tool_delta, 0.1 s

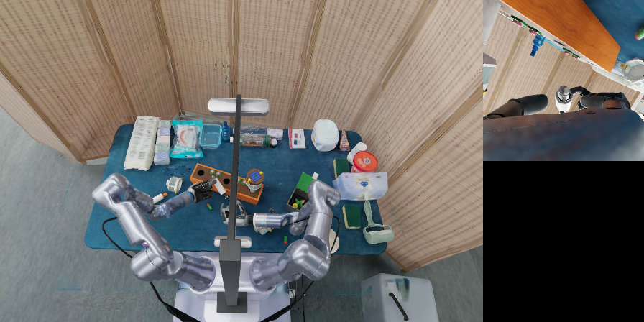R -29 1186 507, -30 19 94, -82 45 -35, 39, tips -13 96 122, -23 134 135, -28 82 85, -45 82 78, -63 85 73. L -86 1150 592, 83 -24 51, -8 84 53, 25, tips -5 93 119, 14 120 146, 16 84 79, 34 89 74, 51 88 66. Camera 1331, 2 85 52, 100 -3 0

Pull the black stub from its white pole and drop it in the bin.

R499501511500501500495t500500500i500500500 L500500500500500500475t500500500i500500500
